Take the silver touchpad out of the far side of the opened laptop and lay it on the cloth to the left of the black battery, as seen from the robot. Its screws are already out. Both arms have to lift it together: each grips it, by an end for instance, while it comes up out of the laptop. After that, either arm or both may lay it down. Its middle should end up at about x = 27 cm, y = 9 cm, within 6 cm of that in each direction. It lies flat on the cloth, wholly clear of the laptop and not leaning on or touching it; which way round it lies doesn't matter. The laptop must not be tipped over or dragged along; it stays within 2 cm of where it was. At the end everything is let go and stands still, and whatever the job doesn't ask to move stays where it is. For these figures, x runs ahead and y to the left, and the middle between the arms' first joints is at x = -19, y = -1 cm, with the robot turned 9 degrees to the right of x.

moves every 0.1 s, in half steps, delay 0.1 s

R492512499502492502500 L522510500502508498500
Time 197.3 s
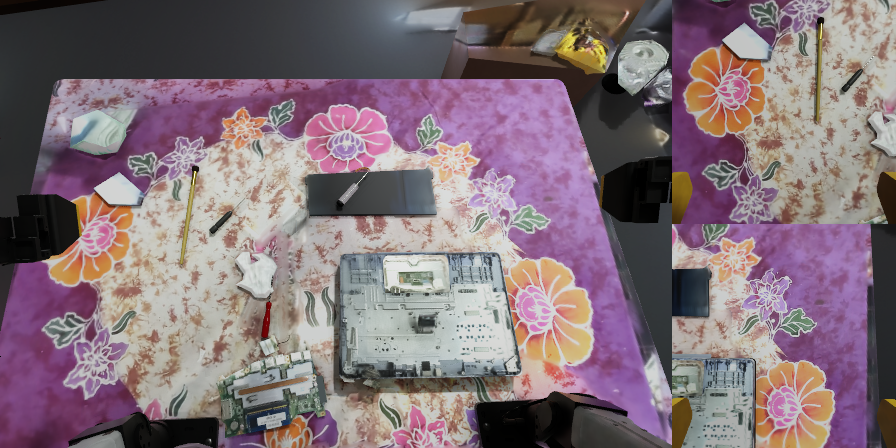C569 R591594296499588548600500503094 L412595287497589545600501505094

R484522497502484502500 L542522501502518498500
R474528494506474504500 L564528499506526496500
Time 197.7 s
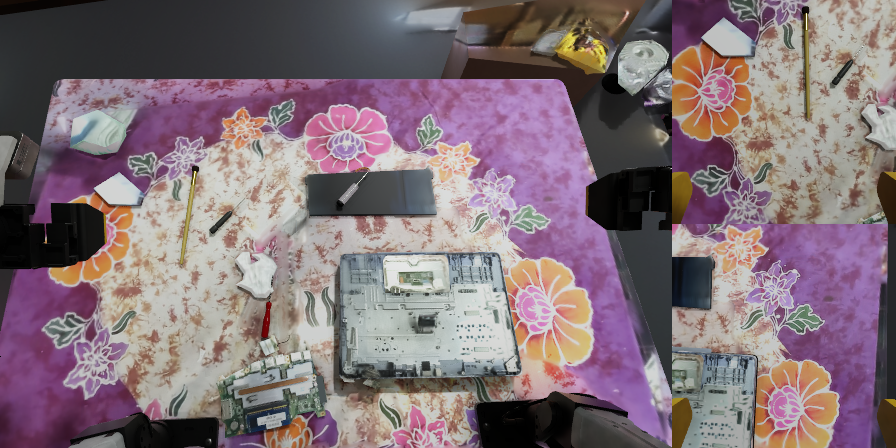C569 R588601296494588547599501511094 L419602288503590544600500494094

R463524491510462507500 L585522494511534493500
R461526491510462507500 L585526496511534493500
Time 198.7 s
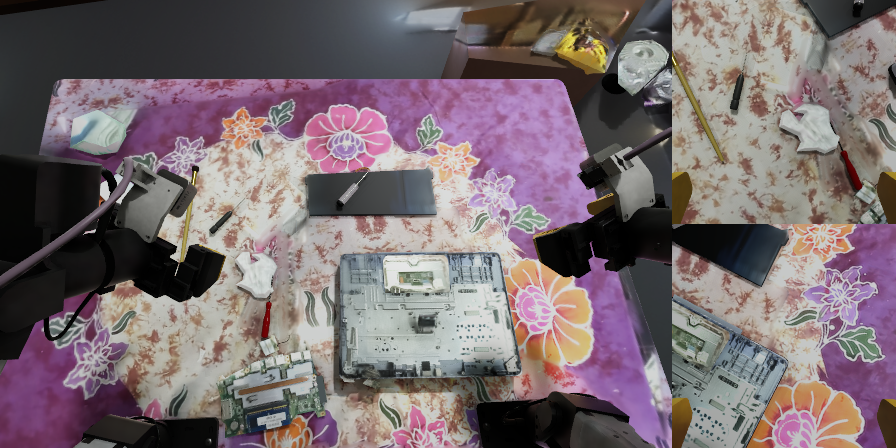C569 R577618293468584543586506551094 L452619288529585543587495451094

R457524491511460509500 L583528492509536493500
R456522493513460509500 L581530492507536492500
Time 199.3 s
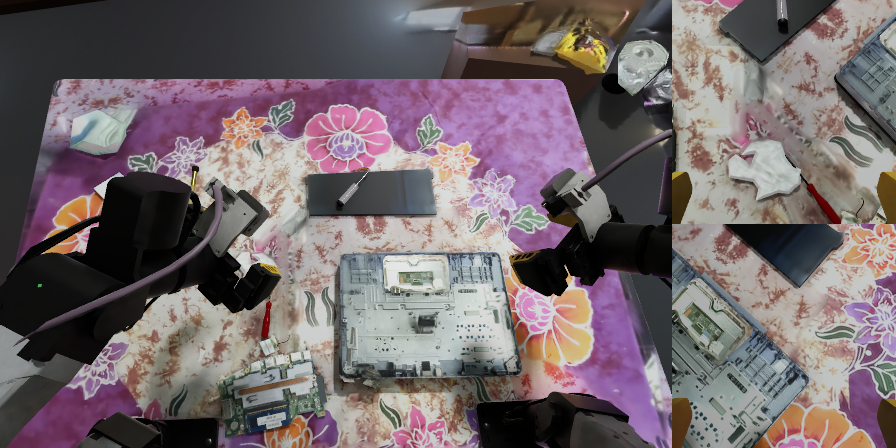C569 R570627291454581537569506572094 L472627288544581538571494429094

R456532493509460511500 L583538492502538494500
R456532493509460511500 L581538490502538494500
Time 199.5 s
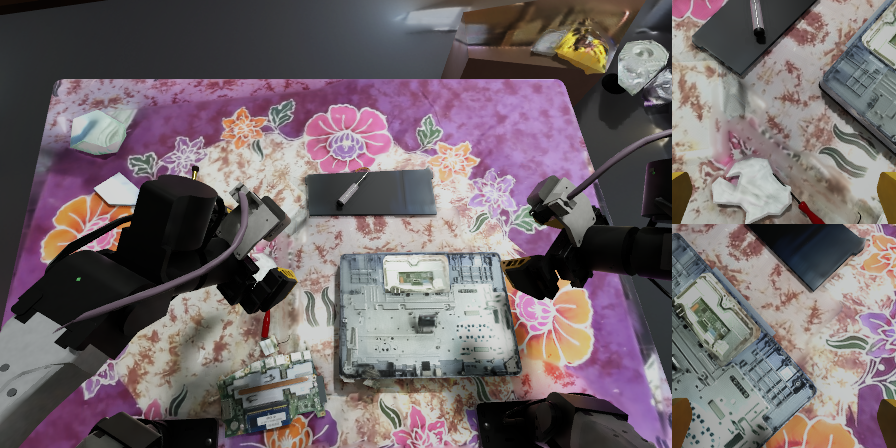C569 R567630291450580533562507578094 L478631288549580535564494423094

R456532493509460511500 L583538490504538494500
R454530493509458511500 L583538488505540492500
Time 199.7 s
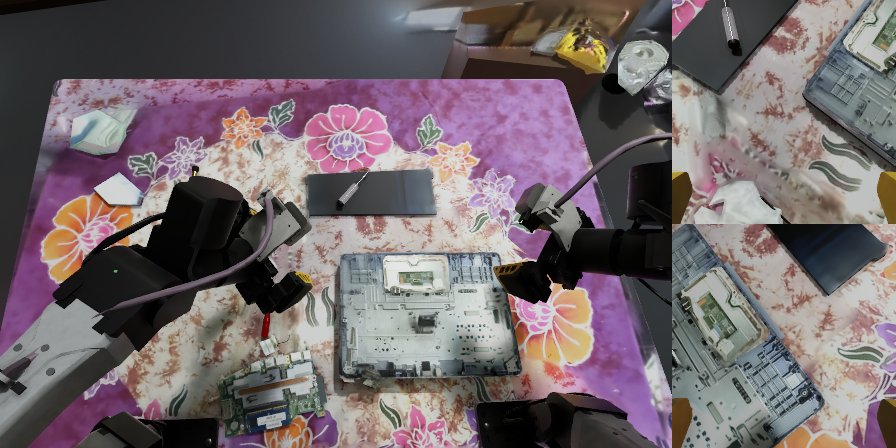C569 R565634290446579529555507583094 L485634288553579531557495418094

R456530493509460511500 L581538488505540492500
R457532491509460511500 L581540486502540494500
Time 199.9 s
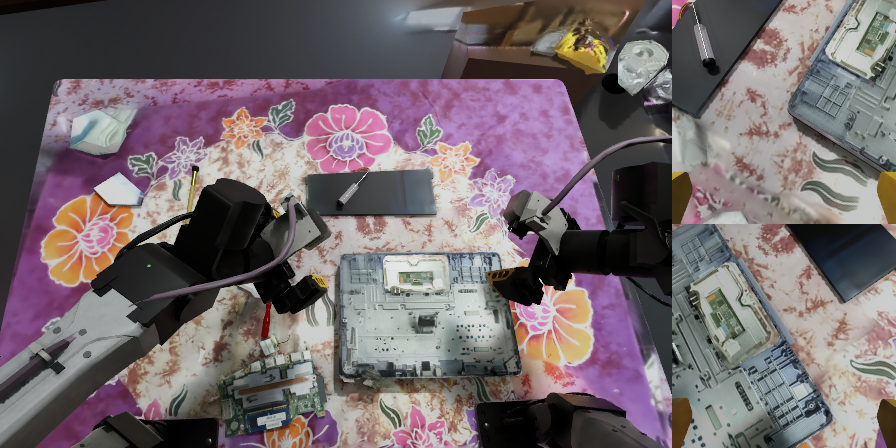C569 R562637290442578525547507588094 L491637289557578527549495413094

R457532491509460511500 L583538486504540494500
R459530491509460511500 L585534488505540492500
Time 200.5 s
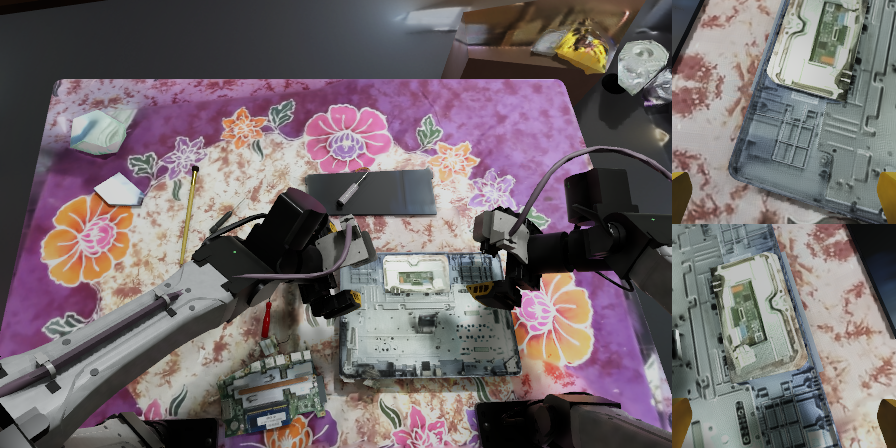C569 R555647288435575511521505598094 L508651286563577511525494403094

R472512494507476511500 L562492501509528489500
R472510496507478511500 L558490502509524489500
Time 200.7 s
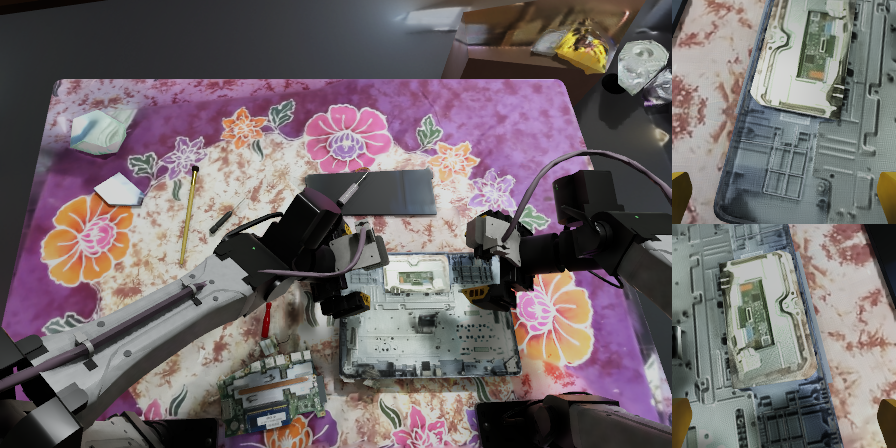C569 R554649288434574508516504599094 L511653286564576508519494402094

R472510496505480510500 L558492504509524489500
R476510494503482508500 L552492502507522490500
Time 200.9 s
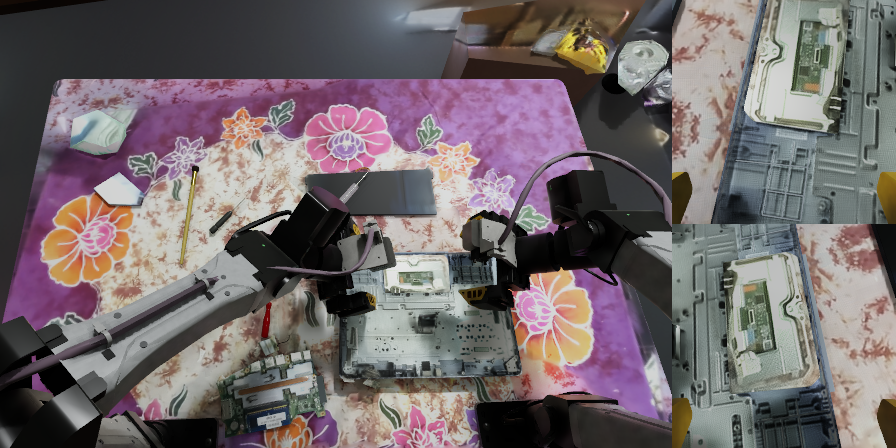C569 R552650288433574505511503599094 L515654286565576506515495401094

R478508494503484508500 L546488503507520490500
R480504497503486508500 L544484503509516489500
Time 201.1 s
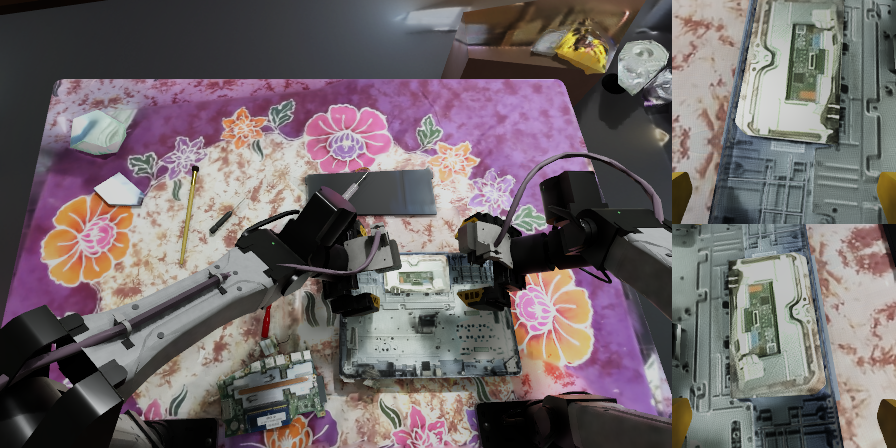C569 R551652287432574503508503600094 L517655286565576504511495401094

R482502497503488508500 L540486501507516488500
R482502499503490508500 L538486501507514490500
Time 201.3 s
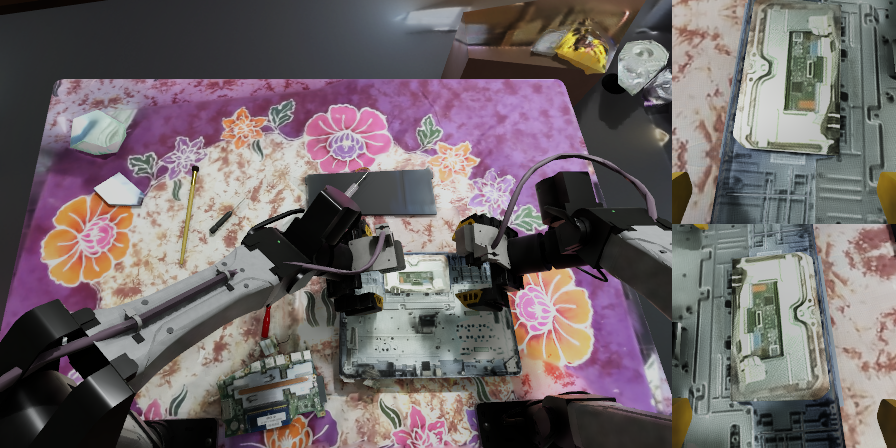C569 R551652287432573501505503600094 L518655286566575503509496400094

R482502499503490508500 L538488501505514490500
R482502499503490508500 L538486503507514490500
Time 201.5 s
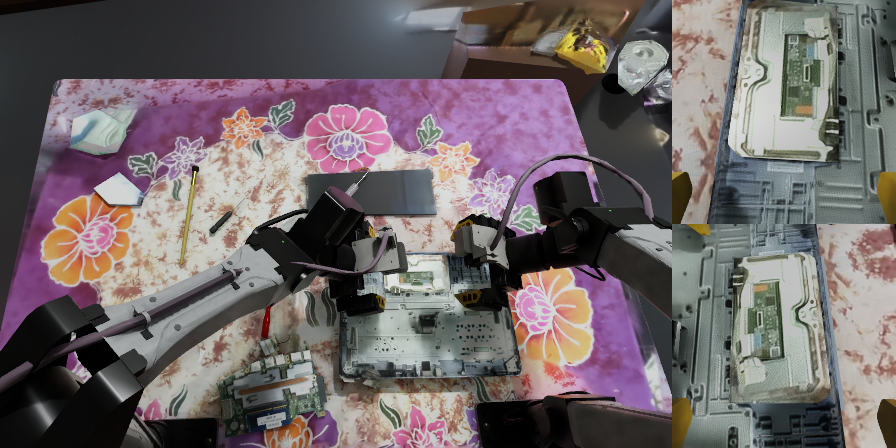C569 R550653287432573501504502600094 L520656286566575502507496400094

R484500497503492508500 L534482505507512490500
R486496499501494508500 L528480504505510492500
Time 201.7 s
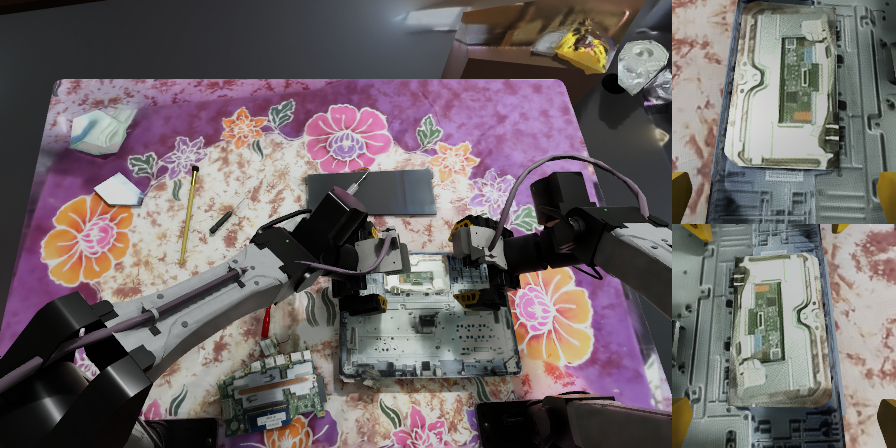C569 R550654287431573500502502600094 L521657286567575501505496400094

R486496497502496506500 L526478504505508490500
R488494497502496506500 L524478504505508492500
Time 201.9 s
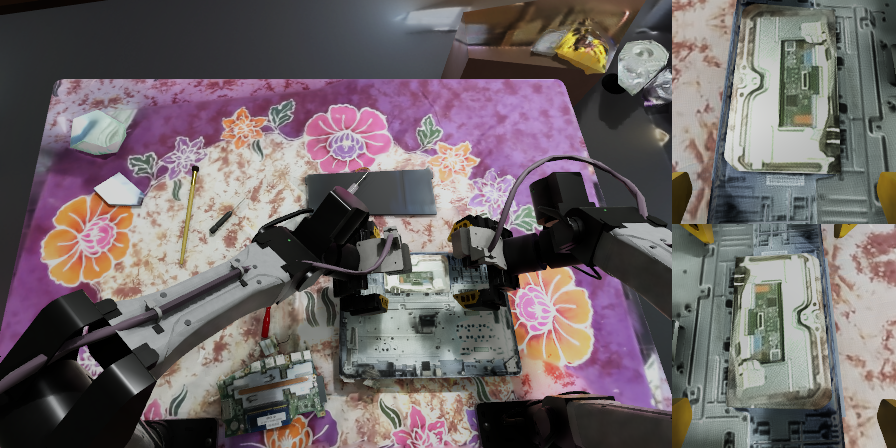C569 R550654287431573500502502600094 L521657286567574501505497400094

R488494497502496506500 L522482502505508492500
R490494499500498506500 L522480502505508492500
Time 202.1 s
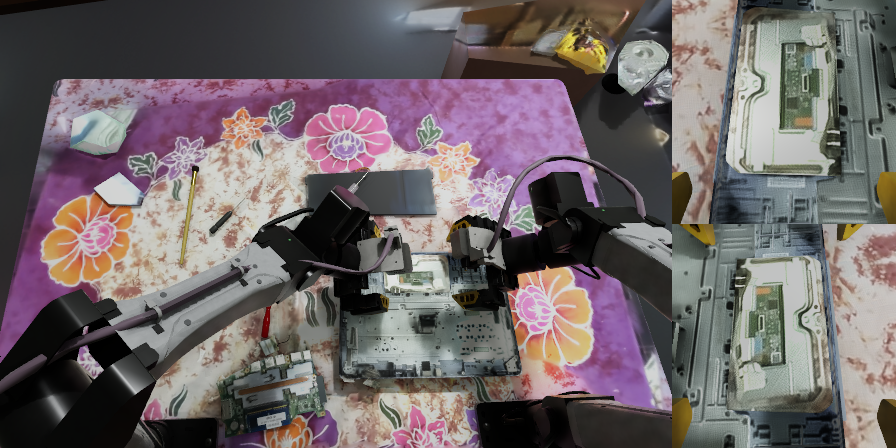C569 R549654287431572500501501600094 L521656287567574501505497400094

R494496500 L516486499502506494500
R496498500 L512490501
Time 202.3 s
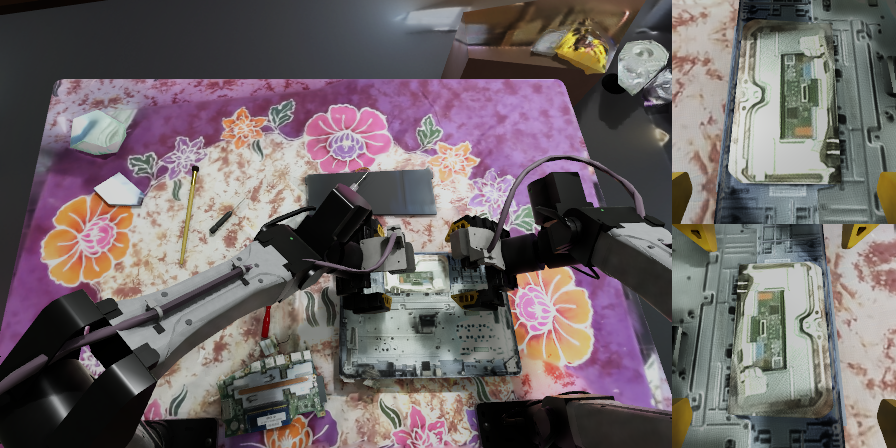C569 R548653287430571500500501600094 L523655287569573500502498400094

L506496500
hold
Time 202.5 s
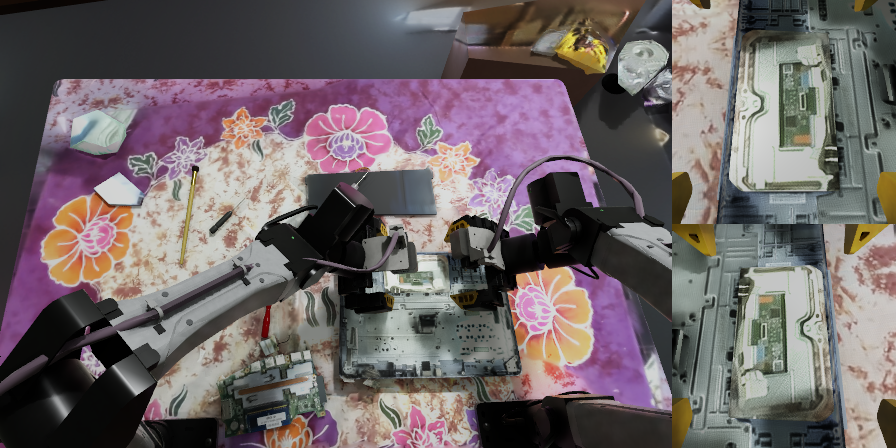C569 R548653287429570499500501600094 L524654287569572500502498400094

hold
hold
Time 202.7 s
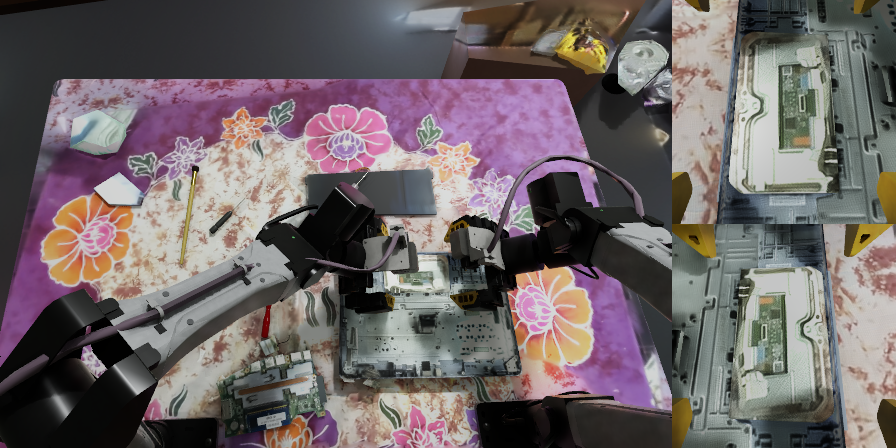C569 R548653287429570499500501600094 L524654287569572500501498400094

hold
R490506499 L510502501
R480514497 L522504502
R480522495 L524512502
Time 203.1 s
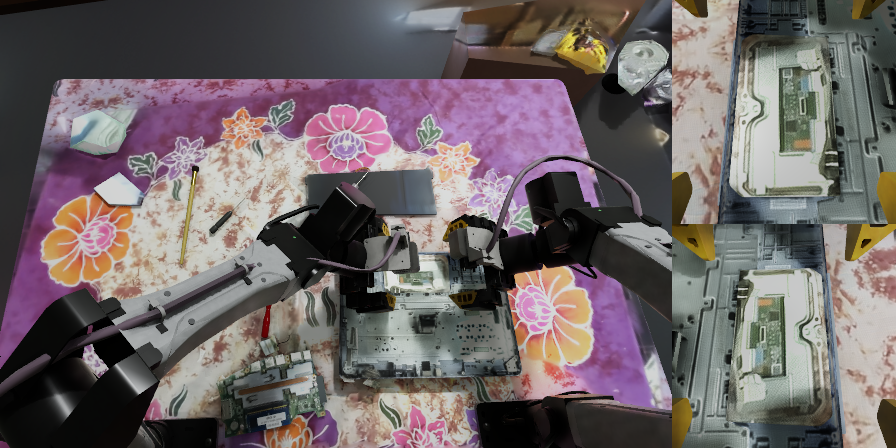C569 R546653287429570500499499600094 L525654287570572499500499400094

R487528491494504500500 L518518503
R492522493494506498500 L508518505
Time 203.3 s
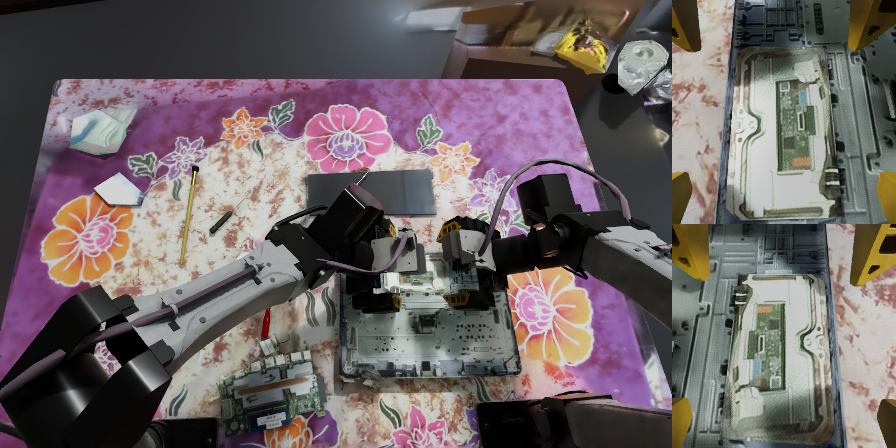C569 R545655287429570500498498600094 L527655286570571499499499400094

R496520494494504498500 L500518506
R500520496494504498500 L498516506
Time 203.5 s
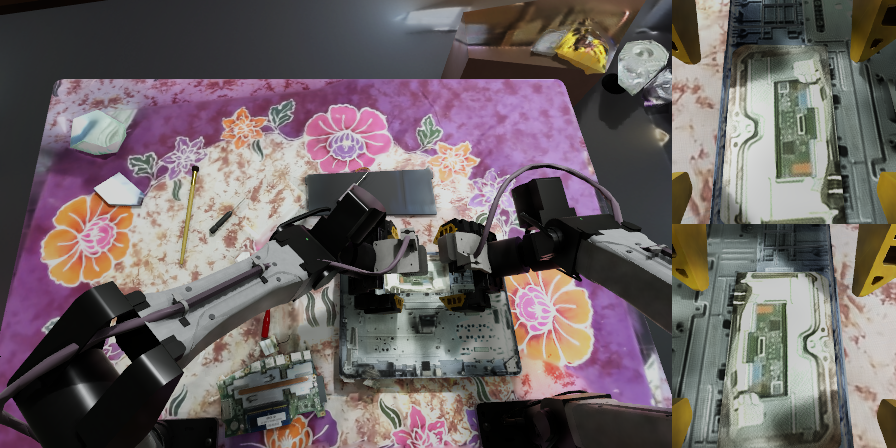C569 R544657286429570500499499600094 L528657286570571498499499400094

R504522498 L496518506
R504524496 L494524502498496504500
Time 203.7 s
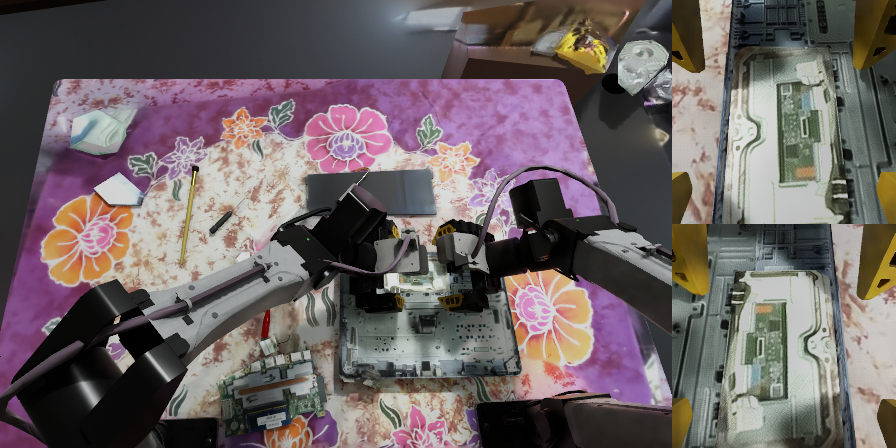C569 R544658286429570499499500600094 L529657287571571499499500400094

R504522496 L492528499498496504500
R504518496 L490526499498496504500
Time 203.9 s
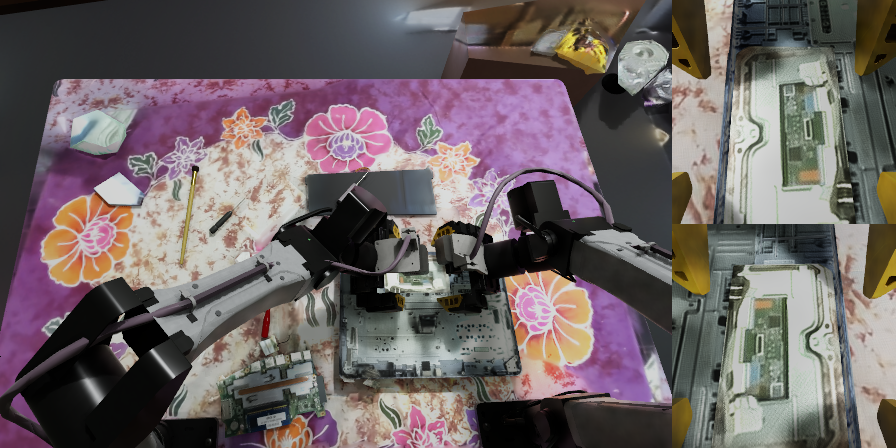C569 R544660286429570499499500600094 L529658287571570499499500400094

R504512496 L488522497496496506500
R504508498 L484522493493496508500
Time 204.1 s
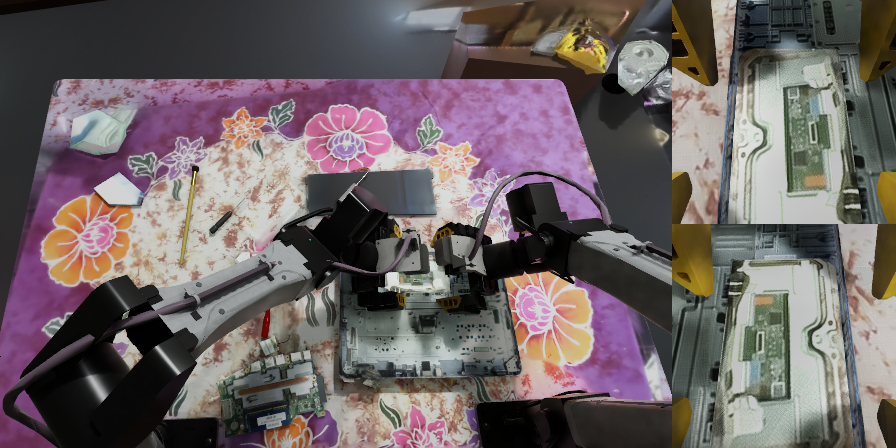C569 R544660286429570499499500600094 L530658288571570500499501400094

R504508498 L486522493496494506500
R504508498 L486520495496494506500
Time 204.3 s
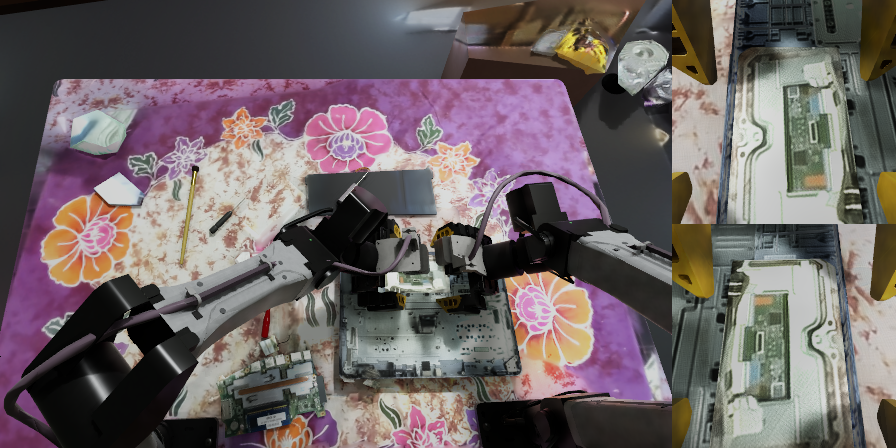C569 R544660286429570499499500600094 L530658288571570500499501400094

R504508498 L484520493496496506500
R504508498 L484518493495496508500
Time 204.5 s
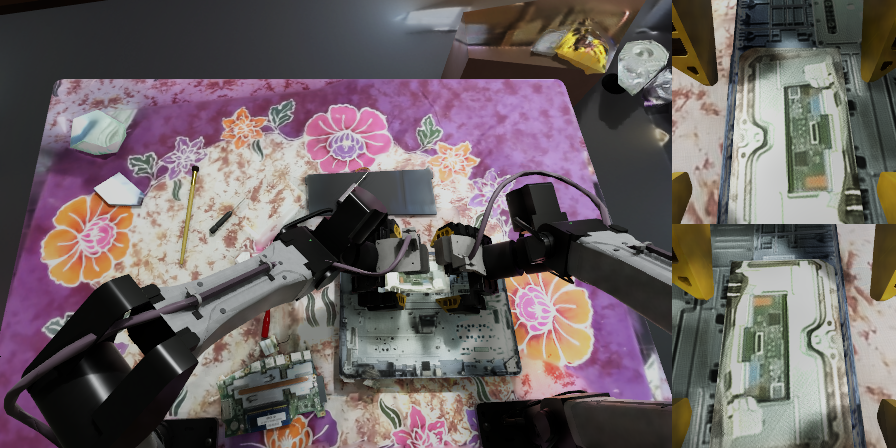C569 R544660286428570499500501600094 L529659288571570500499500400094

R504506498 L488514495496496506500
R504506498 L492508499
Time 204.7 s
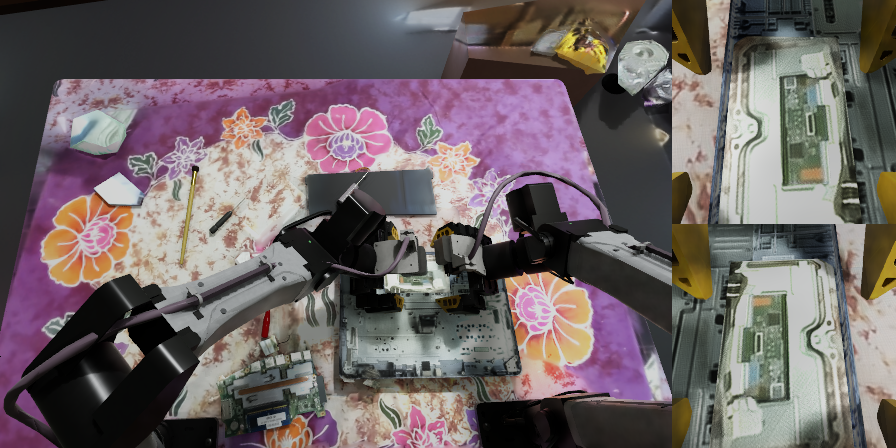C569 R544660286428570499500501600094 L529660287570571499500499400094

R504506498 L492508499
R504506498 L494506500
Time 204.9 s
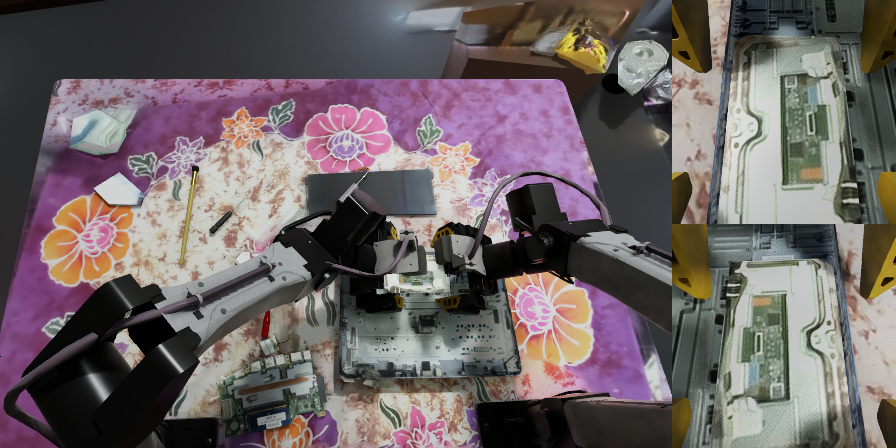C569 R544660286428570499500501600094 L529660287570571499501499400094

R504506498 L494506500
R504506498 L494506500
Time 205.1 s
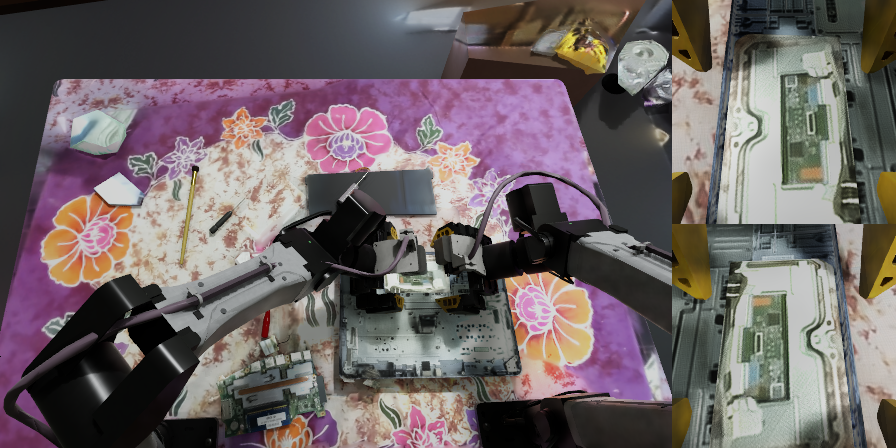C569 R544660286428570499500501600094 L529660287570571499501498400094

R504506498 L494506500
R504506498 L494506500
R504506498 L494506500
R504506498 L496506500
R504506498500500498460 L496504500500500502460
R504506498500500498460 L496504500500500502460
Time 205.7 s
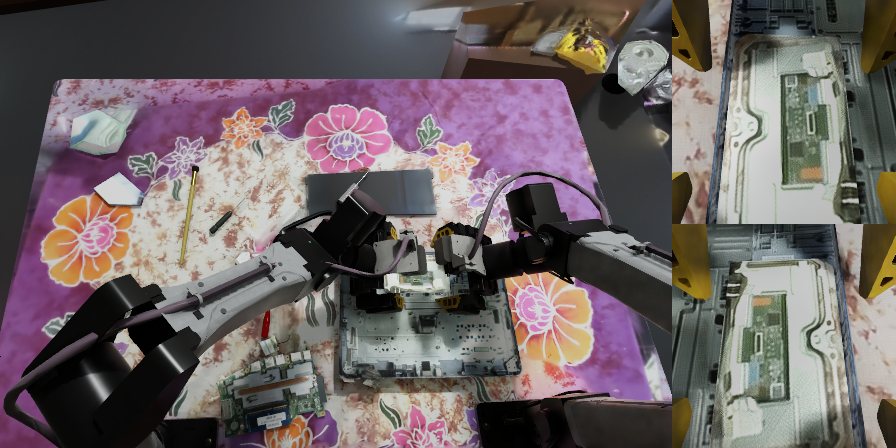C569 R544660286427569499501503600074 L529660286571571497500496400074

R506506502502500496478 L498504506504498502479
R506506498502498494485 L498504504504500502486
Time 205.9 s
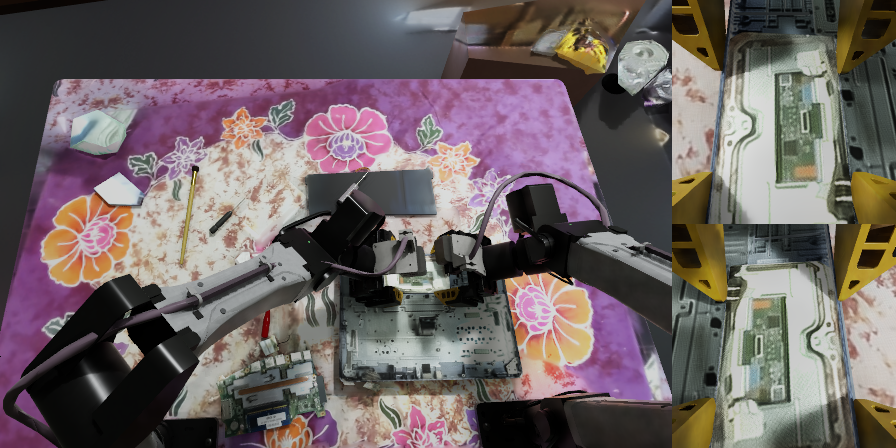C569 R544660286427569499501502600068 L528660286570571498501496400067

R506506498502498496485 L498502504504500502486
R506506498502498496485 L498502504504500502486
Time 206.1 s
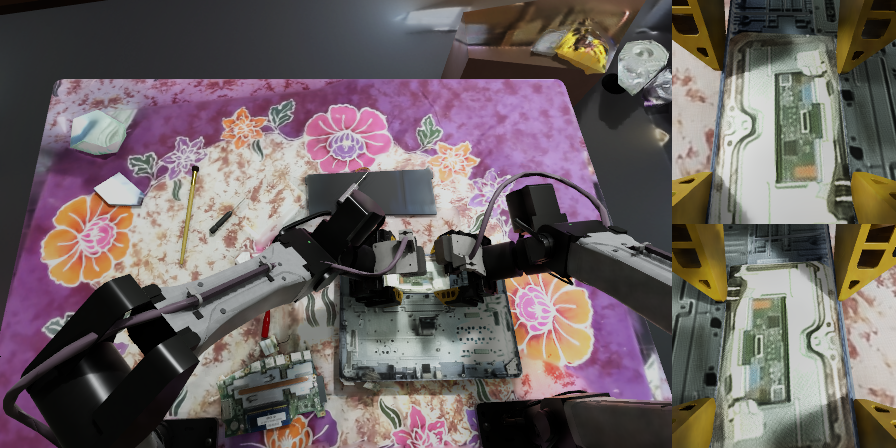C569 R544660286427569499501502600068 L528660286570571498501496400067

R506498504504498496490 L499494508506500500490
R505490508506498494490 L501486514506500498490
R505478516508498495490 L502470520508500497490
R506464527510500495490 L506454525510500495490
R506444531512500495490 L510434527513502493490
R503428534514500497490 L512416529513502493490
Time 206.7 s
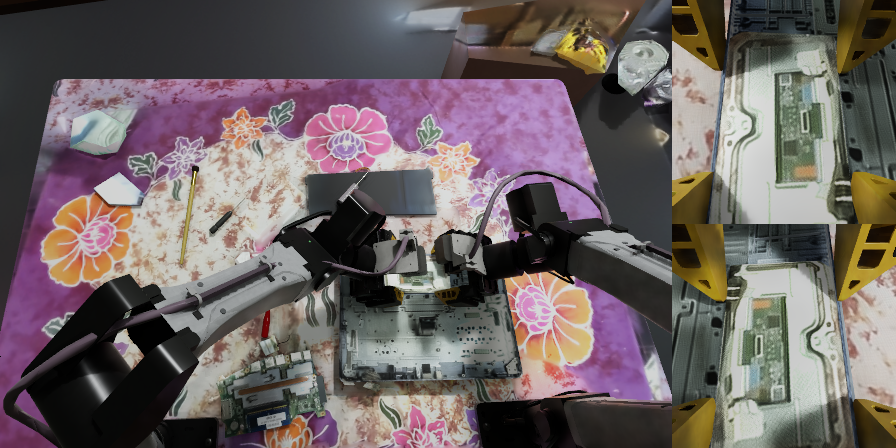C569 R544659286428570498501504600068 L529659286570571497501495400067

R502414528512500499490 L504406526512502497490
R500406524508500501490 L498402524510502499490
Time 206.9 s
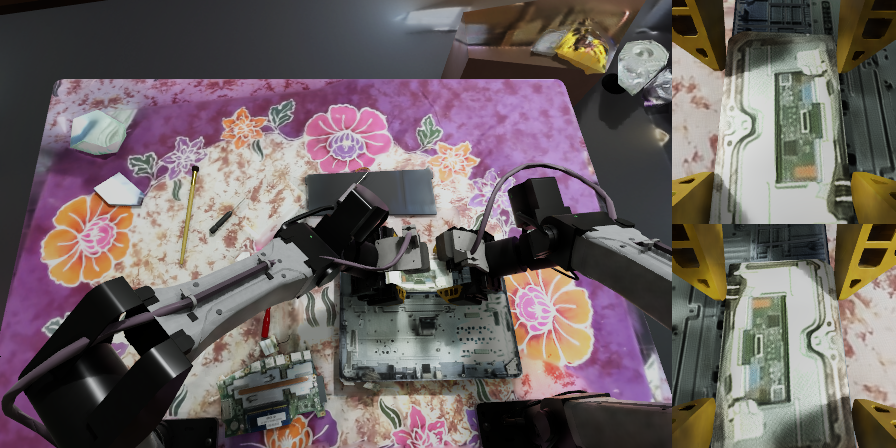C569 R544655286429570497501505600068 L529655286569572496501493400067

R498422524510500501490 L498422524510502497490
R498444524514500501490 L500442524514502495490
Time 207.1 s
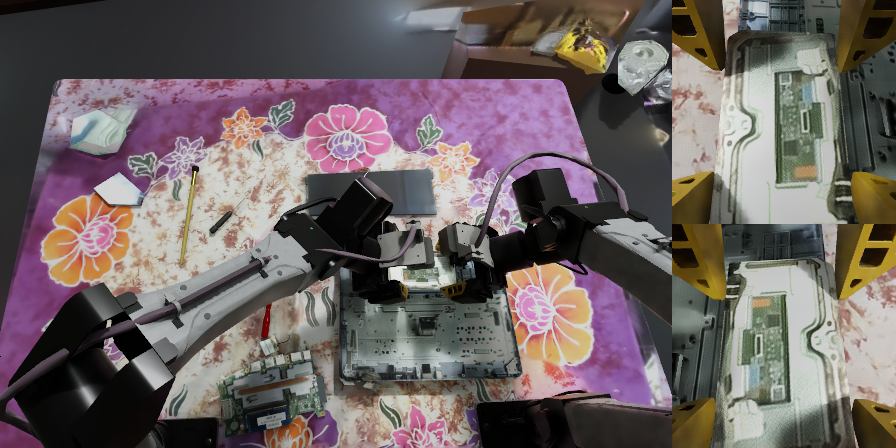C569 R544651286429571495500507600068 L529651286568573495501492400067

R498460522514500501490 L500456524515502493490
R498462522514500503490 L500458522515502493490
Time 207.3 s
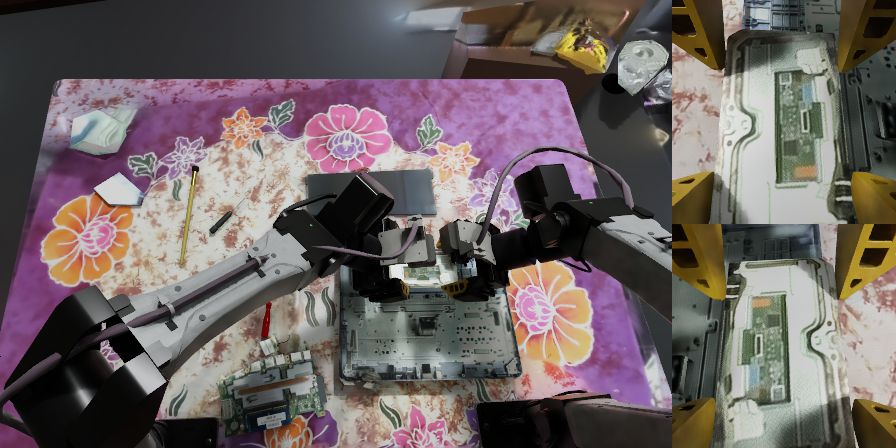C569 R544651287429571495500507600068 L529650287568573495501492400067

R498460522514500503490 L500458522515502493490
R498460522514500503490 L500458522515502493490
R498460522514500503490 L500460522514502495490
R498460522514500503490 L500460522512502495490
R498462522514500503527 L500458522515502493490
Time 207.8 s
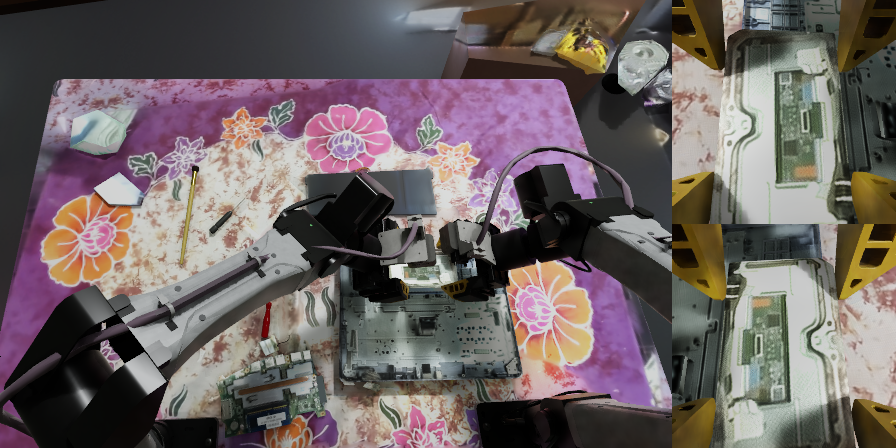C569 R544651287429571495500507600068 L529650287568573495501492400067

R498462522514500503527 L500458522515502493490
R496460522514500505517 L502456522513502491490
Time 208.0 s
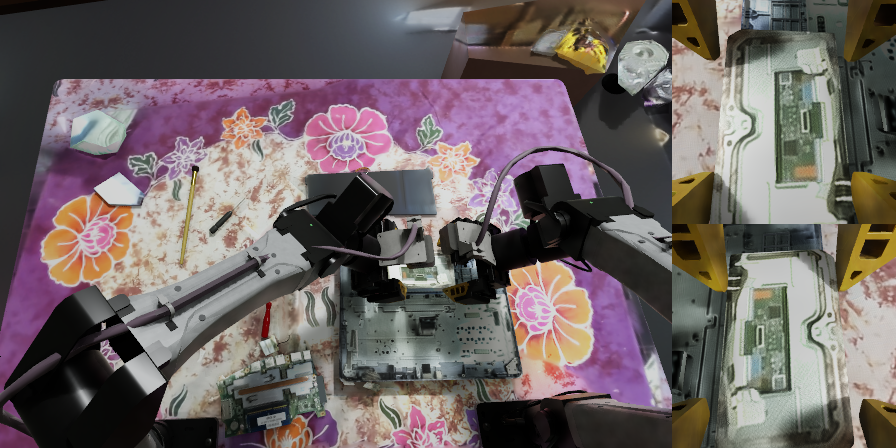C569 R545651287432573496500506600093 L527652288565576498502495400067

R493460519511502509500 L513450513507504486490
R491472511505502508500 L518450503503504486490
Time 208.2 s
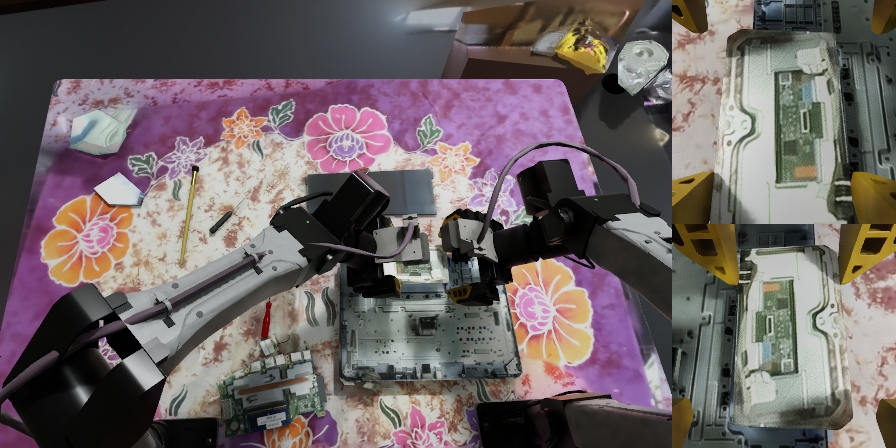C569 R545648289432573499499501600093 L526652289565576499502497400067

R492484503501502508500 L520454502503502486490
R506482500497502508500 L502466506501496490490
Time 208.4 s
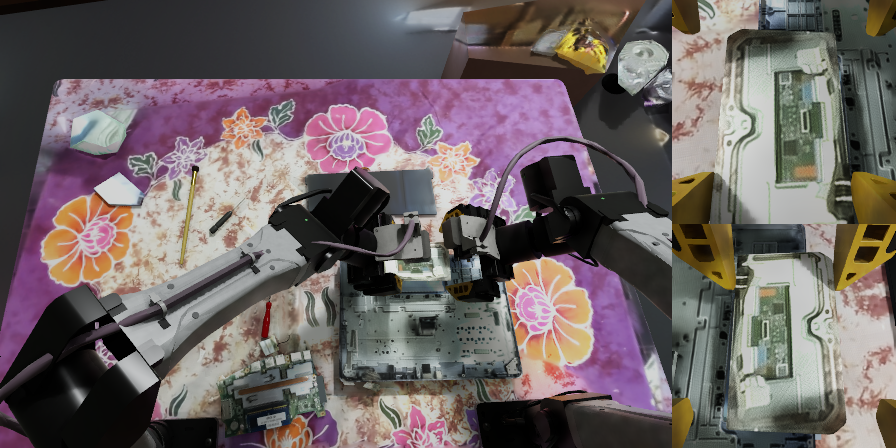C569 R545647289431572500499500600093 L527648290567574500501499400067

R520476500 L483482511498488494490
R538466503 L456496523496474498490
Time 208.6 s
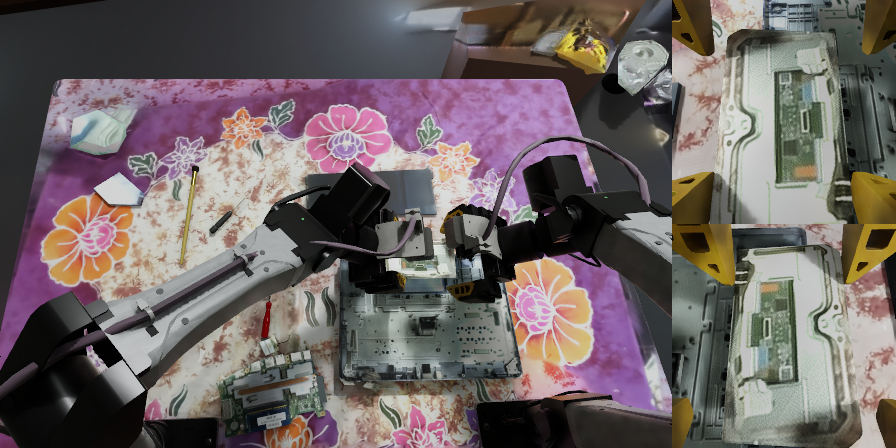C569 R546645288430571498501504600093 L527645291569572502502501400067

R548460506506498502500 L432510527492462501490
R560458505508496501500 L415524534490454505490
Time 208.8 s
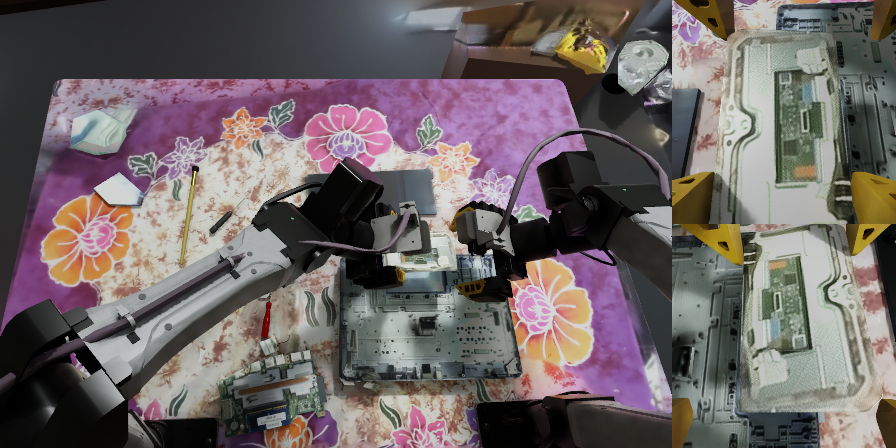C569 R551642288429571498503506600093 L524642293571570507508502400067

R566456509512494501500 L413530536489450507490
R551466510512492501500 L432532523489460507490
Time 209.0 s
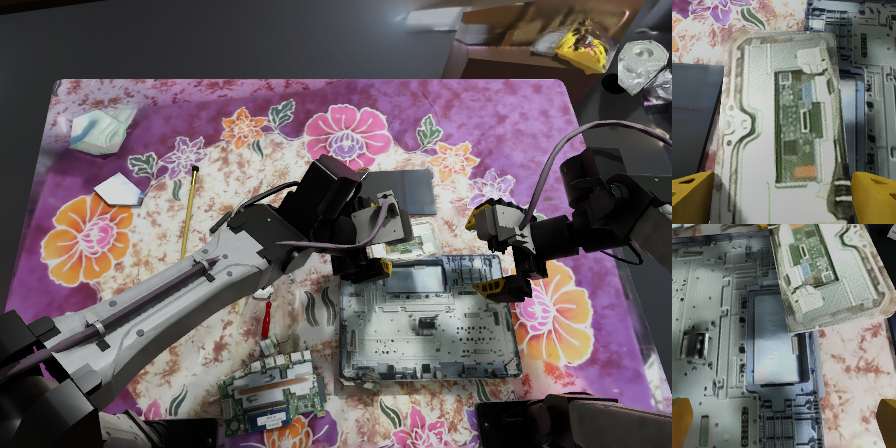C569 R556637288429570499504506600093 L517642296570570515520501402067

R546476507512490499500 L430530525489456507490
R544482505506492498500 L422528528492452505490
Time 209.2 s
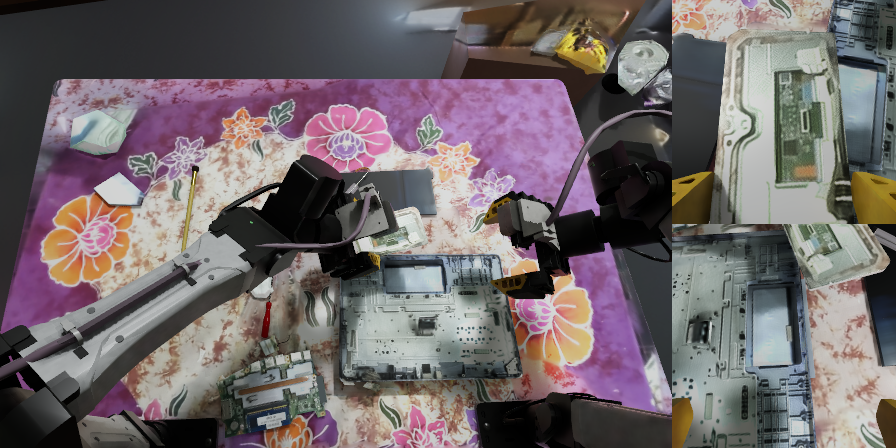C569 R560633289429570501503502600093 L513642298568570520528501404067

R534494505504494498500 L434528523491460507490
R530500506502494498500 L430530525491458507490
